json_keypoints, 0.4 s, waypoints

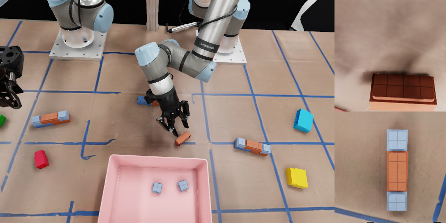R 468 -420 181, 0 0 -100, 97 24 0, 50. L 522 118 62, 53 41 -75, -65 76 -4, 50. Camera 812 19 714, -49 6 -87, 2 100 6
{"right": {"points": [467.9, -419.8, 300.6, 433.8, -428.3, 180.7, 501.5, -411.6, 180.6]}, "left": {"points": [458.9, 68.7, 151.8, 499.6, 144.2, 61.0, 544.6, 91.1, 63.7]}}

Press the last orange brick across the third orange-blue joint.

{"right": {"points": [467.7, -419.8, 300.6, 433.7, -428.1, 180.7, 501.3, -411.6, 180.5]}, "left": {"points": [462.7, 70.7, 148.3, 508.0, 151.2, 64.1, 551.0, 96.5, 63.7]}}
